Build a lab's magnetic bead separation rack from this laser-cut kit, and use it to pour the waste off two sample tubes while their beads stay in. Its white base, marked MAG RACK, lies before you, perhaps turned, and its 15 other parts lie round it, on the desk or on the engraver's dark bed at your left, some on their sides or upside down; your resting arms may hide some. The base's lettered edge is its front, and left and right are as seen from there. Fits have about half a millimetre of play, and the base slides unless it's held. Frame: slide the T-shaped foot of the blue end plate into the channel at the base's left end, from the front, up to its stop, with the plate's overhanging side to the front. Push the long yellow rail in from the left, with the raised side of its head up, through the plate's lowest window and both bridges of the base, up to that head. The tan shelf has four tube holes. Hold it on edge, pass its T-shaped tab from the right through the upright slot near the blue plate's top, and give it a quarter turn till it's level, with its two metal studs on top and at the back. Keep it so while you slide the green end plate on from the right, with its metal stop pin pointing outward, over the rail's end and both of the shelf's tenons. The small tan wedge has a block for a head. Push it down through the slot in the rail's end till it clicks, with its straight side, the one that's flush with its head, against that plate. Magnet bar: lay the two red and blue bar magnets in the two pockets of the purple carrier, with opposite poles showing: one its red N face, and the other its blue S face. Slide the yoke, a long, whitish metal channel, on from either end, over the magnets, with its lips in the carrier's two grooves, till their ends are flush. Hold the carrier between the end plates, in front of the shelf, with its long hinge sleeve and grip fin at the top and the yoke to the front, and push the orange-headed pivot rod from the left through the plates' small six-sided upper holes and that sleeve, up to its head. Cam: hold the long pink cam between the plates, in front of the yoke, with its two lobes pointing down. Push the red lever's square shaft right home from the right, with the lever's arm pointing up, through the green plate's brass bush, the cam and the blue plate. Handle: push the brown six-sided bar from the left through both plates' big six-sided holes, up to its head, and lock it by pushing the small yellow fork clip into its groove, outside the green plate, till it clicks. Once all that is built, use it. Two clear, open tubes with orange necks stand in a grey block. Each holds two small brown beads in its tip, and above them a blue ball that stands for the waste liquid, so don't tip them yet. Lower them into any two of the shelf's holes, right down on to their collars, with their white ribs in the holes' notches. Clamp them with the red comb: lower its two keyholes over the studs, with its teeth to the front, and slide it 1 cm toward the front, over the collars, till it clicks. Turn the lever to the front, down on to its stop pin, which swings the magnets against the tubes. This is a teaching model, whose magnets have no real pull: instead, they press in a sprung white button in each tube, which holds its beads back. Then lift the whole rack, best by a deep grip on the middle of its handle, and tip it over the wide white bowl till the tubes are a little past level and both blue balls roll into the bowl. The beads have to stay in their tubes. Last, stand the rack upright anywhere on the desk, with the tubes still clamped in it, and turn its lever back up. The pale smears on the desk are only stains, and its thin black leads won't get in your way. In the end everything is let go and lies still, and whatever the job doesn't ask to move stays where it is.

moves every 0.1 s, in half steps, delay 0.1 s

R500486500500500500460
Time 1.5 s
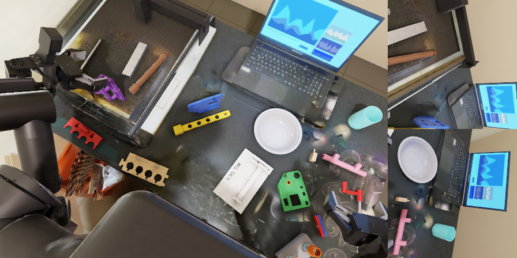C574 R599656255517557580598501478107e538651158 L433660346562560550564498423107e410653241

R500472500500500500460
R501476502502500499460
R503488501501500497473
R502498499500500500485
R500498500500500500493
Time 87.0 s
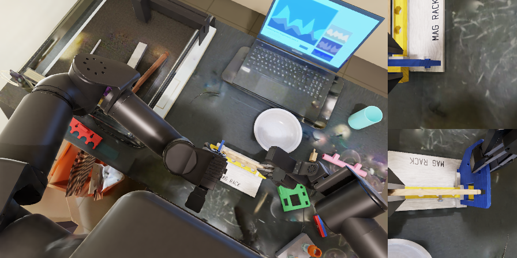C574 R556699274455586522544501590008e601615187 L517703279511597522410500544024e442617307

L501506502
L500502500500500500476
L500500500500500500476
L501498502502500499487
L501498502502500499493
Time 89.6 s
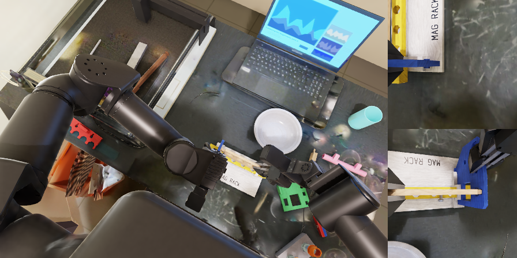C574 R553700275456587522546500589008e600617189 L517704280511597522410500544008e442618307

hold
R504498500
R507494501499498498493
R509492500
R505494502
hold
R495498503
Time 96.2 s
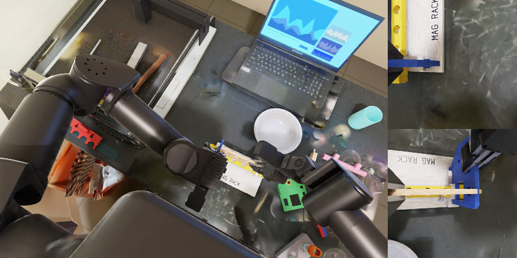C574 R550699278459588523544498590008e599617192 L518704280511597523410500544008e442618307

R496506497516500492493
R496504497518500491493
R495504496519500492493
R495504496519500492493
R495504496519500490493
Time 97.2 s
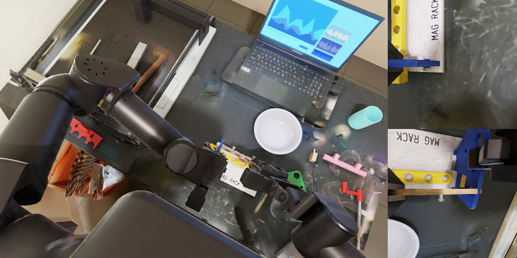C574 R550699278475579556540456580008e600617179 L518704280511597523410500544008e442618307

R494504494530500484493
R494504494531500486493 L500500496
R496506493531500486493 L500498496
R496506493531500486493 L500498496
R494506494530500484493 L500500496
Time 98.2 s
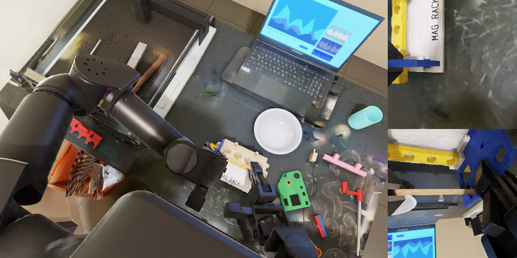C574 R550699277493541591521411542008e594624172 L518703280511597523410500544008e442618307

R495506496532500483493
R495506496532500483493
R495506496530500484493
R495506496530500484493
R495506498532500483493
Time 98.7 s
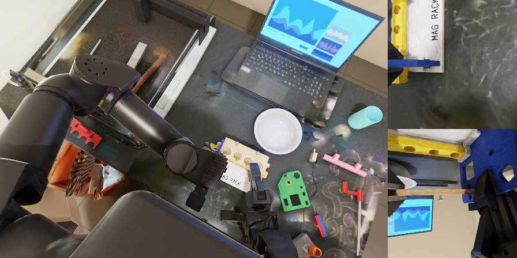C574 R550700277497511599506401511008e588632173 L518703280512597523410500544008e442618307

R495506498518500491493
R495506498
hold
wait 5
L502498499500500500517
L502498499500500500517
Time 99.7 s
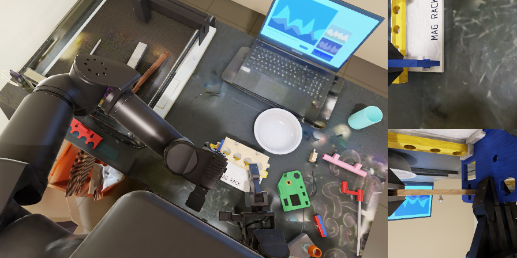C574 R550700277497500600501400500008e584636175 L518704280511597523410500544008e442618307

L500500500500500500513
R501502497 L498500505
R501502497 L498500505
R501502497 L499498507
L499498507
L499498507
L499498507
L499498507
L499500507
L501500506
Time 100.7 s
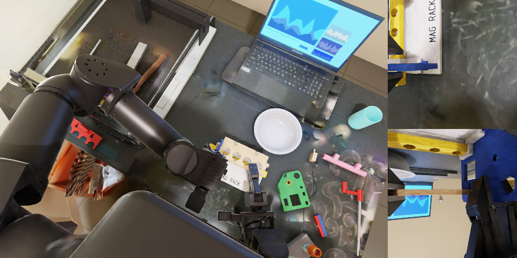C574 R549700277497500600501400500008e584636175 L518704279511597522411500545023e442618307

L500498504
L500498504
L500500504
L502500504
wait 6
L494454489
L489412479
L514408497488492495540
L535426522477484492540
L544430540476480488540
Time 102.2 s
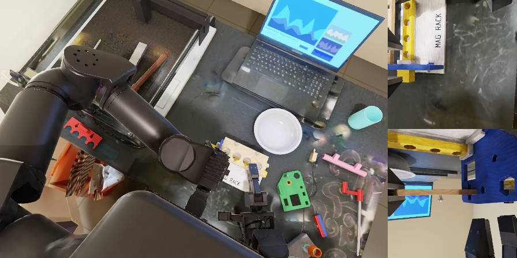C574 R549700277497500600501400500008e584636175 L517691276510598519410501543035e440614309

L542432541476478490533
L545432542476478490522
L546432539476478490511
L526460527487486493500
L509486513
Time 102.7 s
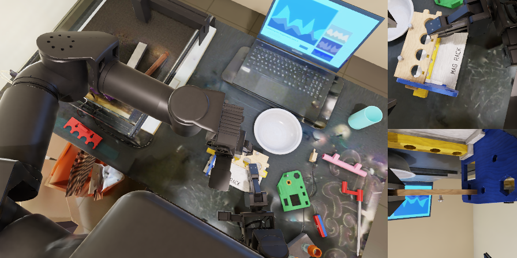C574 R549700277497500600501400500008e584636175 L528673286517598498404517522086e437608311

hold
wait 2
L503504494495496498500e499506498
L514508479478486493500e491522491
L527514465460470485500e482544483
L535520463447452481500e472562472
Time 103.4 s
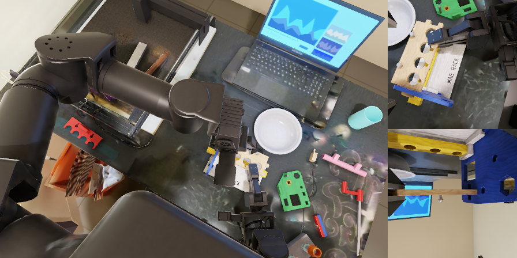C574 R549700277497500600501400500008e584636175 L531673285521597492404522515087e436609311

L535526472437440484500e463574461
L529536491433430486500e457578453
L516548512436422491500e450574445
L494566528443422499500e446568441
L475576534450426504500e448558441
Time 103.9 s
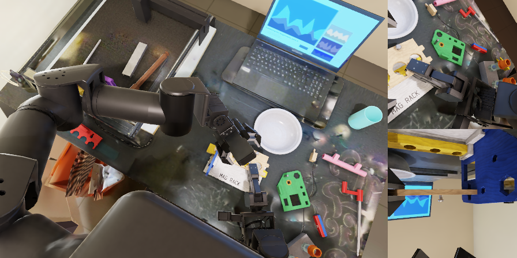C574 R549700277497500600501400500008e584636175 L540680282553577464423525441087e426627300

L461578532460436510500e451546447
L459568524470452511500e461532457
L470544511481472508500e476518472
L484522504493488504500e489508488
L496506500
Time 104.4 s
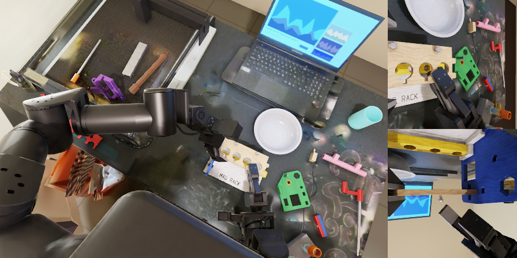C574 R549700277497500600501400500008e584636175 L534694289564571469455502411087e417636290

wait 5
L502502499
L505506497
L506508494
L506508494
L504508495
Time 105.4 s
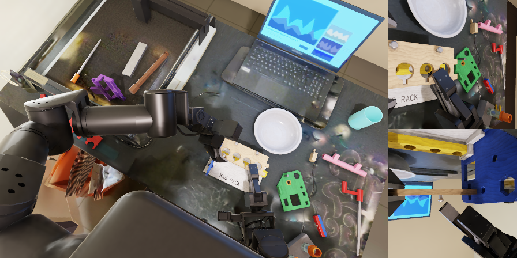C574 R549700277497500600501400500008e584636175 L534695289564571470457501410087e417636290

L504508495
L506508494
L506508494
L506508494
L507508496
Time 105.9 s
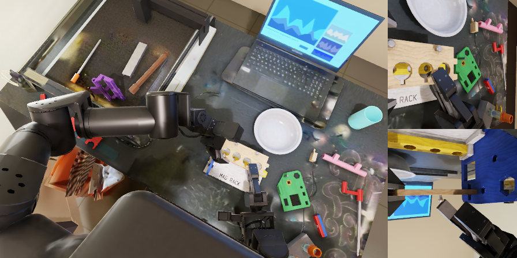C574 R549700277497500600501400500008e584636175 L535697288564571470457501410087e419637289

L507508496
L507508496
L507508496
L508506494
L508506494
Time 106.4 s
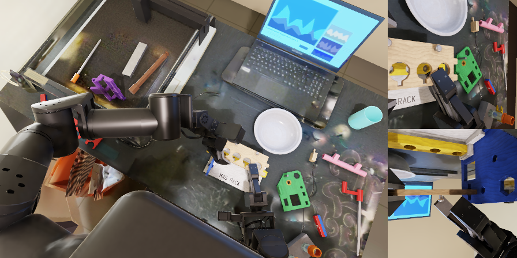C574 R549700277497500600501400500008e584636175 L536699287564571470457500410087e420638289

L507508496
L504506498
L505506497
L507506496
L506508494
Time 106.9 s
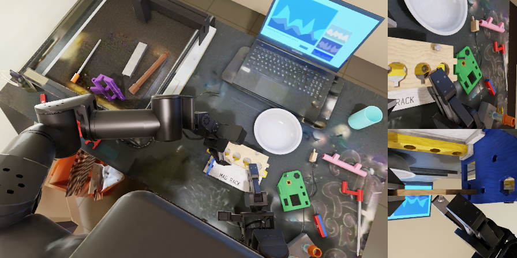C574 R549700277497500600501400500008e584636175 L537700287564571470457500410087e421639288

L507506496
L507508496
L509508495
L507508496
L506506494
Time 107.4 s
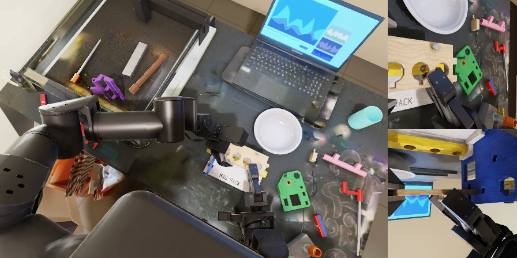C574 R549700277497500600501400500008e584636175 L539701286564571470457500410087e423639288

L507506496
L509508495
L507508496
L505504497
L505504497
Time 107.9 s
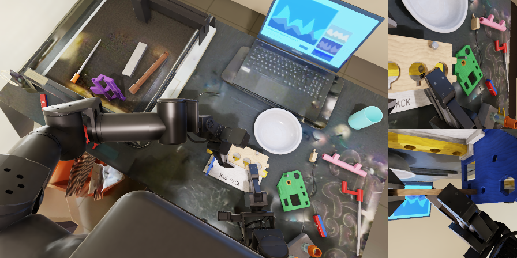C574 R549700277497500600501400500008e584636175 L540703285564571470457500410087e425640287

L507506496
L505506497
L504502498500502500460
L502500499500502500460
L502500499502502499460
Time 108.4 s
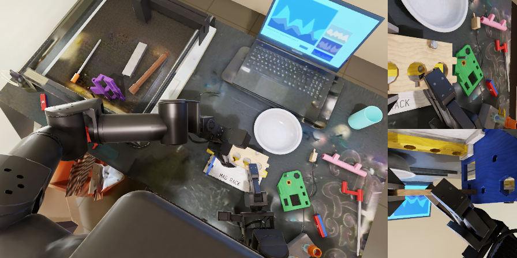C574 R549700277497500600501400500008e584636175 L541704285564571469457500410074e425640287

L502500499502502499460
L502500499500500500460
L502500499501500502460
hold
hold
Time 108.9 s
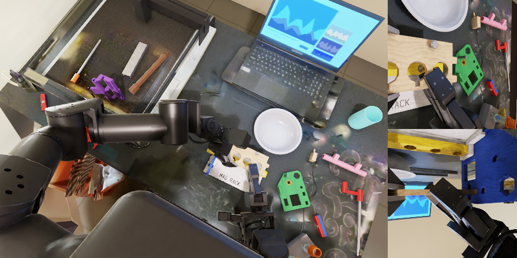C574 R549700277497500600501400500008e584636175 L541704285563571469457500410071e426640287

hold
hold
R500500500500500500517
R500500500500500500517
R500500500500500500513
hold
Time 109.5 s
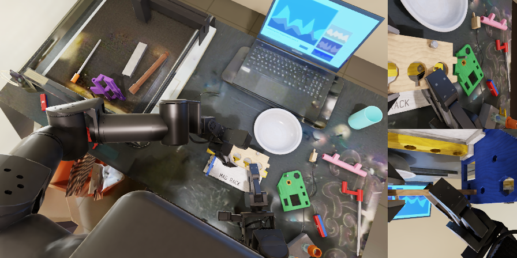C574 R549700277497500600501400500022e584636175 L541704285563571470456500410071e426640287

hold
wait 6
R501500477
R500500453
R501504438
R501504438
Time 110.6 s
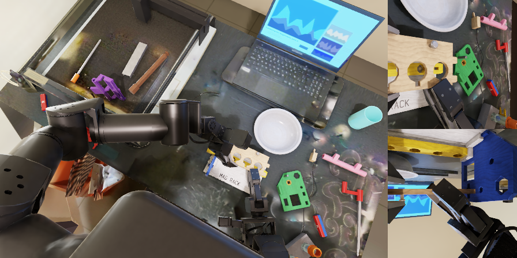C574 R550700272497499600501400499023e584635173 L541704285563571470456500410071e426640287

R506498456482504500507
R508492473467506502507
R509480484466506504505
R513480486465508503500
R514480488465508503500
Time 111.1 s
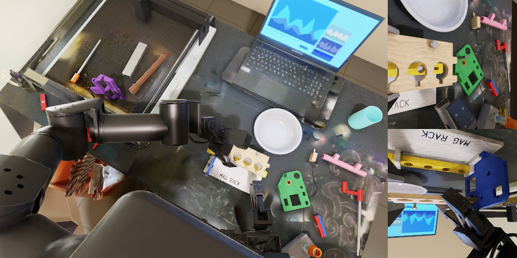C574 R551700262501523597502403523030e590627165 L541704285563571470456500410071e426640287

R514480488468506503500
R518482488467506502500
R521484489465506503500
R522482491466506504500
R527482490466506504500
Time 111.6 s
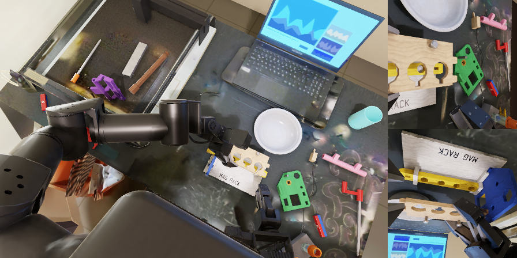C574 R555697257506555584507416554030e596617162 L541704285563571470456500410071e426640287

R532482492467502506500
R538482491469498510500
R544482493469494510500
R547484495469494510500
R551486498472492511500
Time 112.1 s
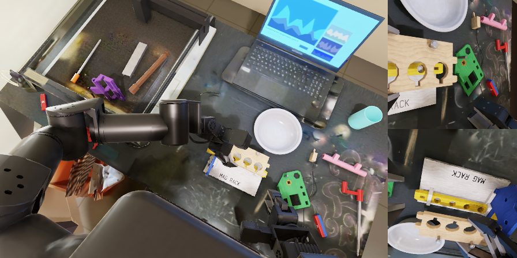C574 R561696252499578563512438577030e601605161 L541704285563571470456500410071e426640287

R555490498472490511500
R559496496472488508500
R560498498474484507500
R560502498474480507500
R563504498476480506500
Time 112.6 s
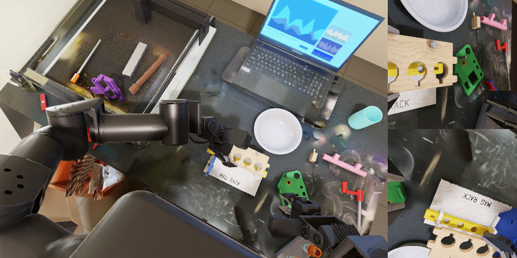C574 R572696248481592533505467594030e604597162 L541704285563571470456500410071e426640287

R564514497478478505500
R568520496479474502500
R566532497484482504500
R562538501492492506500
R550538496494498506500
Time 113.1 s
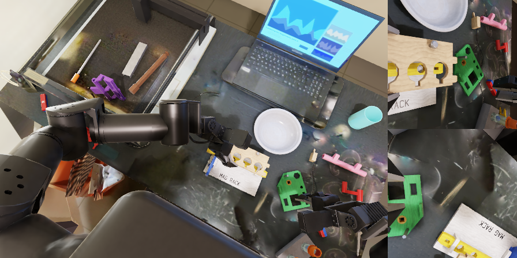C574 R587702245471595511487485598030e605601170 L541704285563571470456500410071e426640287

R536536495488496511500
R522532495486494516500
R519528501488496516500e487544548
R514518501491498509500e488534533
R506518503493500508500
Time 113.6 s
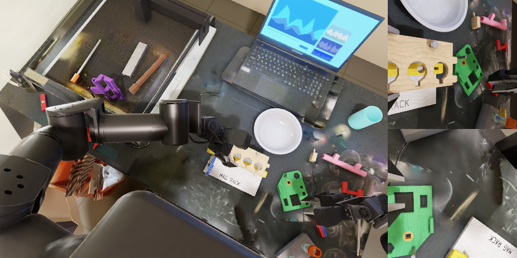C574 R594710243461592499483494598030e603610181 L541704285563571470456500410071e426640287

R504516498494498510500
R504514500493498508500
R507512501494500506500
R505510504497500506500
R505508502496498505500
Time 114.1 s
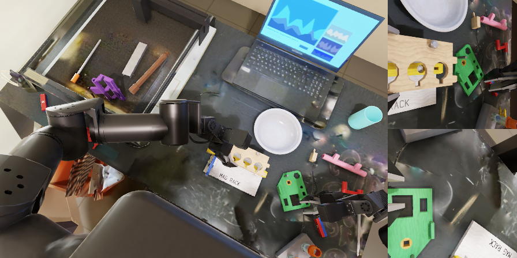C574 R595714243454588493482498598030e600616189 L541704285563571470456500410071e426640287

R504508503496498505500
R504508503497500506500
R504506503
R504502503
R502498504
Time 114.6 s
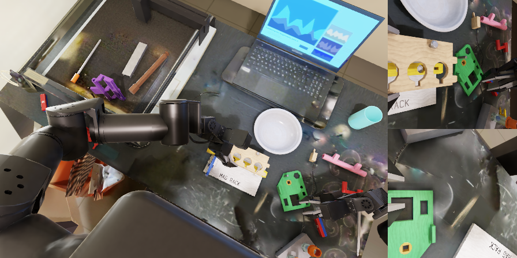C574 R595716242450586490481500598030e598620195 L541704285563571470456500410071e426640287

R502498504
R502498504
R501498502
hold
R501498502
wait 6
R498506501
R494514501501498497500
R496514500
R492512498
R491516496
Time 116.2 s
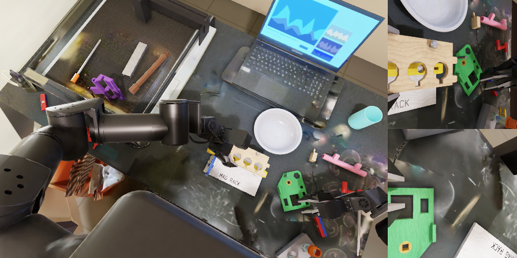C574 R595717243451587491480500598030e597620196 L541704285563571470456500410071e426640287

R490518494
R491516496
R493512495
R493512495
R495510496
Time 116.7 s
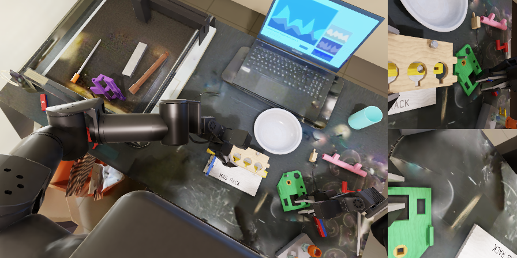C574 R593720243451587491480500598030e596622197 L541704285563571470456500410071e426640287

R494510497
R494510497
R495508496498500501470
R498506496498500501470
R498504496498500501482
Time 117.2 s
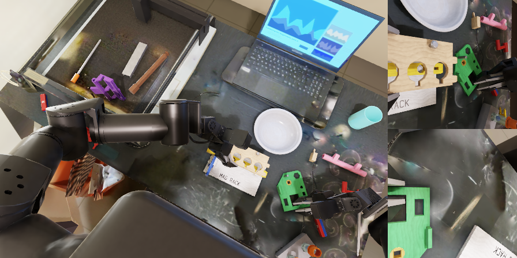C574 R592722243451587490480500598015e596622197 L541704285563571470456500410071e426640287

R498502496500500500490
R498502496500500500490
R498504496500500500490
R498504496
R499502498
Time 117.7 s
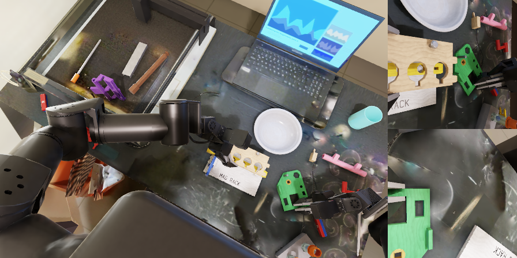C574 R592722243451587490481500598011e596623197 L541704285563571470456500410071e426640287

R499502498
R498502496
R498502496
R499504498
hold
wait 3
